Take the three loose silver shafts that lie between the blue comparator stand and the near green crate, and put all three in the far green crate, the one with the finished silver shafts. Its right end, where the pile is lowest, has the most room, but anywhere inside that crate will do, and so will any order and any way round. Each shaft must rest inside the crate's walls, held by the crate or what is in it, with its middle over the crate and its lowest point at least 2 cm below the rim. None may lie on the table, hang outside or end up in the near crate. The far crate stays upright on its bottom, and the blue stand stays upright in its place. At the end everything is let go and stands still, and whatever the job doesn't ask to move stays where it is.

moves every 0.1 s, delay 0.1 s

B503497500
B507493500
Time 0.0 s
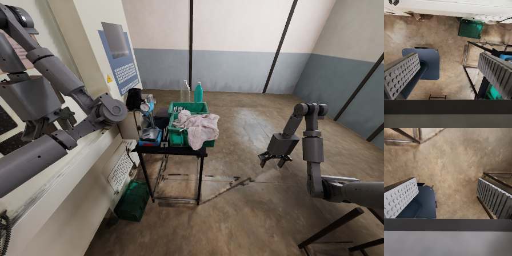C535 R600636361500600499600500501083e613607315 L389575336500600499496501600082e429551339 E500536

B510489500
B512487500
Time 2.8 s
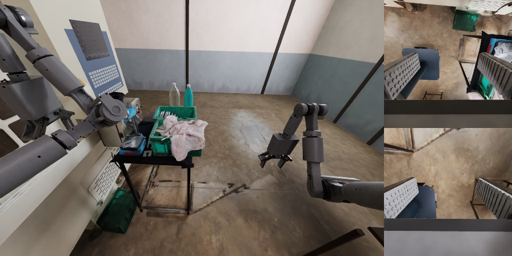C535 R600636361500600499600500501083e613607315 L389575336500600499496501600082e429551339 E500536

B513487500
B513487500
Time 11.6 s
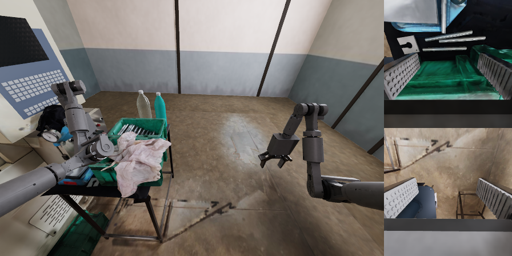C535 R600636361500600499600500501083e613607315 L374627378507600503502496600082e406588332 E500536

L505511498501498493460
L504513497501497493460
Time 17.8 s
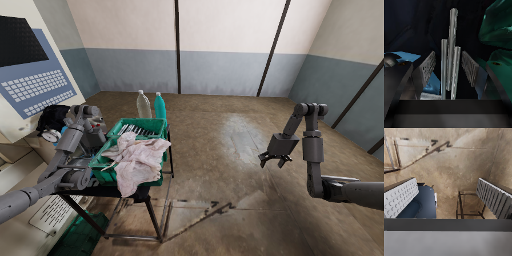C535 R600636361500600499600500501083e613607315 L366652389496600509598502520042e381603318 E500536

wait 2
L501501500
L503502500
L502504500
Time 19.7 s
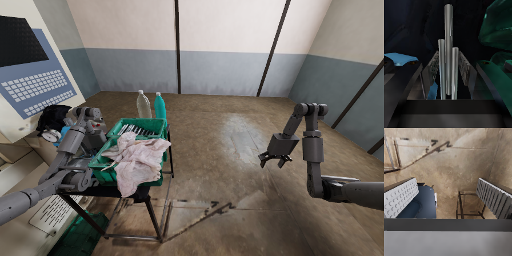C535 R600636361500600499600500501083e613607315 L367654390496599509598502521029e381604318 E500536

L502487500500493499500
L503482501501491498500
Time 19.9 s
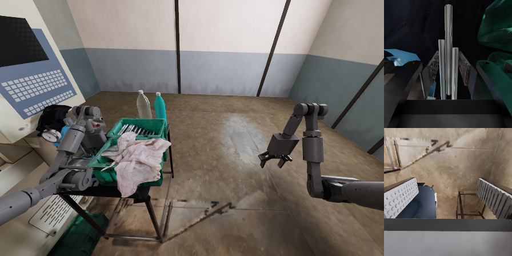C535 R600636361500600499600500501083e613607315 L367652389497600509597501526029e382603319 E500536

L504480500501490498500
L501477499500492501500
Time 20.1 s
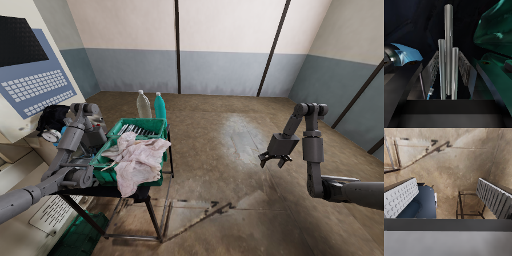C535 R600636361500600499600500501083e613607315 L368648389497600509594500533029e383602320 E500536

L497475497500494504500
L497469494502501504500
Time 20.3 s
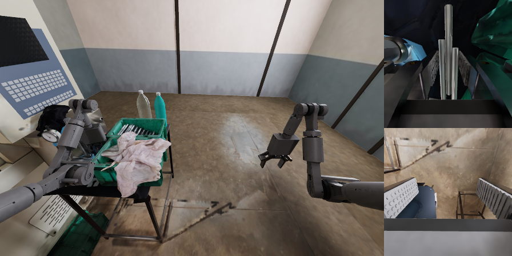C535 R600636361500600499600500501083e613607315 L368644388495600508592501539029e384600321 E500536

L498463491502507503500
L501459495501508502500
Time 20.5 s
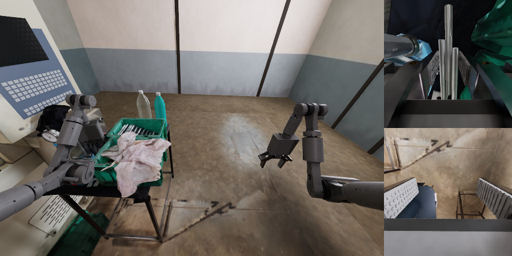C535 R600636361500600499600500501083e613607315 L367636386493599510593503536029e384599323 E500536

L505455500499508501500
L513451507499499501500
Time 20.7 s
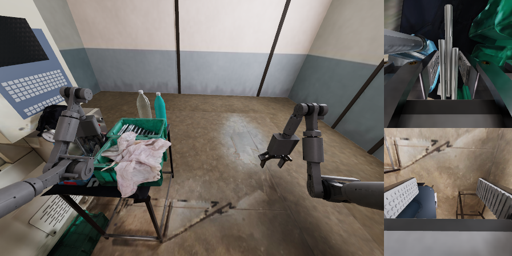C535 R600636361500600499600500501083e613607315 L368627385492599509595505531029e384595326 E500536

L521448512500491501500
L524456517503488499500
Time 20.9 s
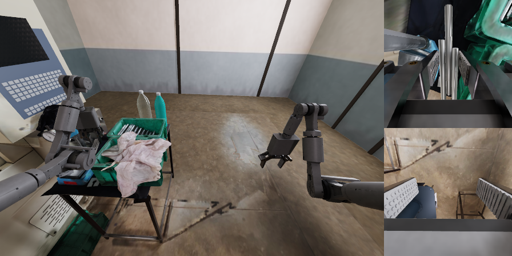C535 R600636361500600499600500501083e613607315 L371617386491599508594506534029e386587331 E500536

L523465521505487497500
L524470522505487496500
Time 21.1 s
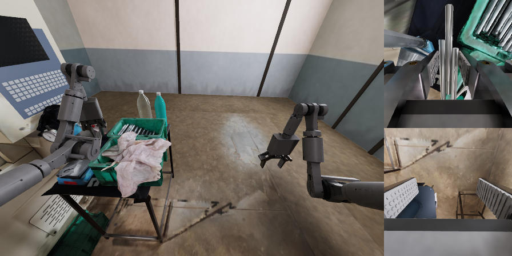C535 R600636361500600499600500501083e613607315 L375608390491599510590504544029e390580335 E500536

L525471523506486496500
L526473523505486496500
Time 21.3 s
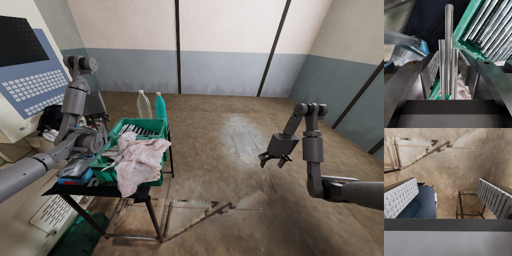C535 R600636361500600499600500501083e613607315 L380602395493599512584500554029e394574338 E500536

L527473524505486496500
L529473525505486497500
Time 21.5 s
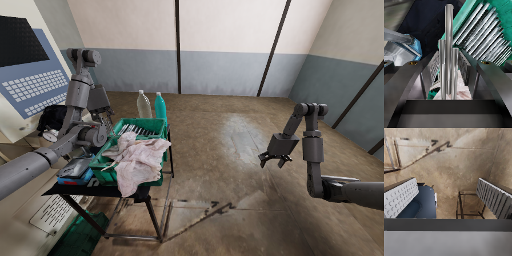C535 R600636361500600499600500501083e613607315 L386596400494599515577495563029e399569340 E500536

L530473526505487497500
L531473527505487496500
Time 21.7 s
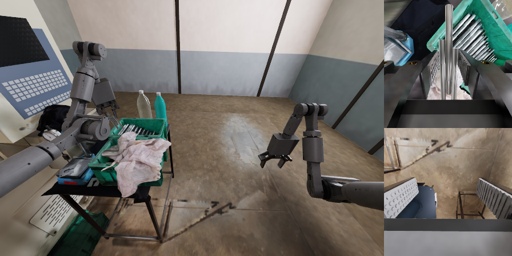C535 R600636361500600499600500501083e613607315 L392591406494598519570491571029e403563342 E500536

L532472528505486496500
L519484515503493498500
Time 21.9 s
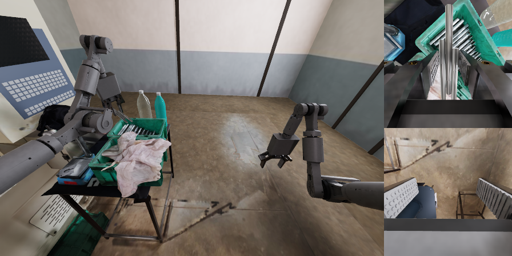C535 R600636361500600499600500501083e613607315 L398585412495597522561486578029e408556343 E500536

L505495503
hold
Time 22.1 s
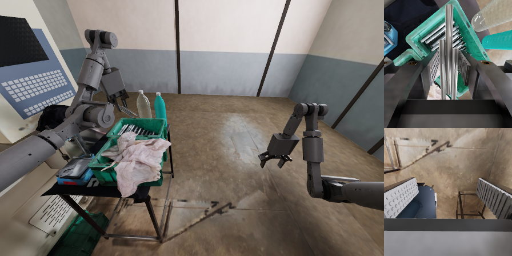C535 R600636361500600499600500501083e613607315 L402582415495597524558483580029e410552343 E500536

hold
hold
